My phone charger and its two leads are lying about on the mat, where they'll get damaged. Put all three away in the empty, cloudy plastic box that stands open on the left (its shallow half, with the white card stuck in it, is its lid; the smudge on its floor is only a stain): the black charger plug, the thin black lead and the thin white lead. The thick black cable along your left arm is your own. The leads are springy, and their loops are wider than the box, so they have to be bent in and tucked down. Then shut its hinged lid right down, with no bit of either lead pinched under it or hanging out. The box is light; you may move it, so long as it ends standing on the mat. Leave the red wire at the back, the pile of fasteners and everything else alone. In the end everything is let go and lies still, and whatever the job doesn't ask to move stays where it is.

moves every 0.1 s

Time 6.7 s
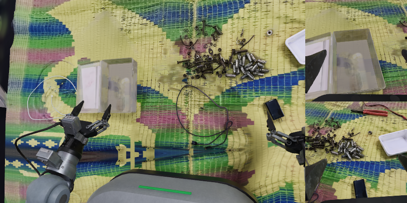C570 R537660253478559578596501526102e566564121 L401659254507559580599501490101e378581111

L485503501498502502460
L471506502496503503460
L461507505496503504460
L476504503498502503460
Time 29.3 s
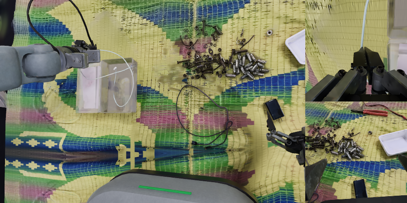C570 R537660253478559578596501526102e566564121 L379686302492593535488534407002e360532254

L474503491504494502499
L469498494508493502499
L472501488505494501499e489500493
L474501488505495501499e491501494
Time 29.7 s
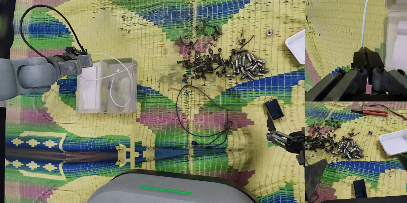C570 R537660253478559578596501526102e566564121 L368686301488589543496543410002e355533250

L468498491507494502499
L470500490505494502499
L475501486505494502499
L474498487507493501499
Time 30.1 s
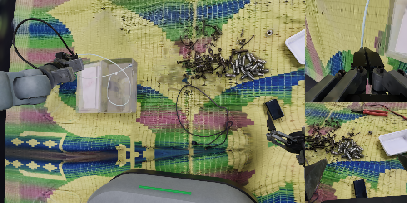C570 R537660253478559578596501526102e566564121 L357685298482584551502552415002e349535246

L480499478505492501499e491503492
L491498477503493501499e498501498
L504498475501494501499
L506497473500493501499
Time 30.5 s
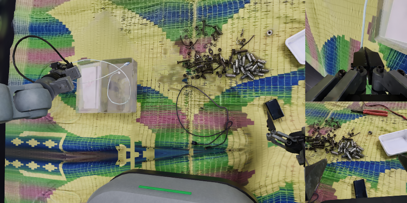C570 R537660253478559578596501526102e566564121 L353684290474581553510557418002e347536244

L511498472499494500499
L511497473500494500499e508499507
L512497475501493498499e511499510
L513496477501493498499
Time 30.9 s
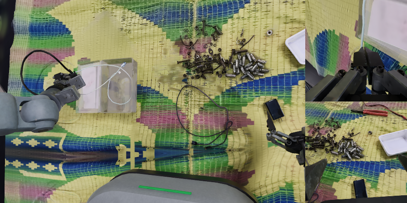C570 R537660253478559578596501526102e566564121 L357682280470580551520558421002e348537245

L511496482503489496499
L515497486505486492499e499504499
L517497490506485490499e500502500
L517496492506486490499
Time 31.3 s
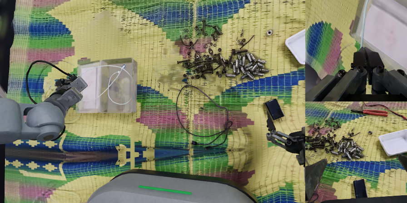C570 R537660253478559578596501526102e566564121 L362681276468580551541560432002e347539244

L517496492506485489499
L517497492506485488499
L518498494505484488499e499503498
L517500494503483489499e504502504
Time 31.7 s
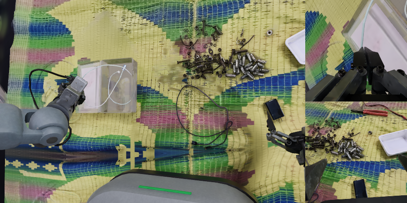C570 R537660253478559578596501526102e566564121 L368680273469581550566556450002e344541241

L520503498501484492499
L520507500499483495499
L522511502497484497499e525511520
L523513504496484499499e533509525
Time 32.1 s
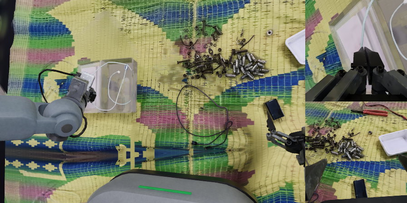C570 R537660253478559578596501526102e566564121 L377684271463585538580550467002e351545246

L521512506496485501499
L520513506497485501499
L518514503497485501499e534511518
L517514503497486502499e539508520
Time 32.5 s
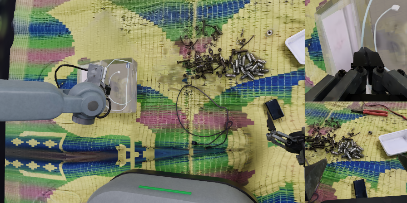C570 R537660253478559578596501526102e566564121 L385689271454586523585550483002e365551253

L511517504497489507499
L506522500497490510499
L505517498498494506499e536516509
L501514498498496506499e536510509
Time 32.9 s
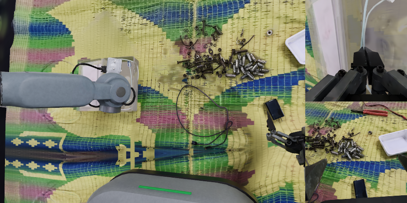C570 R537660253478559578596501526102e566564121 L389696269444582513581557491002e381558258

L497512500498497509499
L499513499498497508499
L498508501499499505499
L494502501499503506499
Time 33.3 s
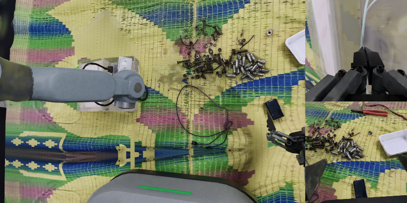C570 R537660253478559578596501526102e566564121 L389700268436576509576565492002e396560260

L494500496498505506499
L497500495497506505499
L495500494496505505499
L495499495497506505499
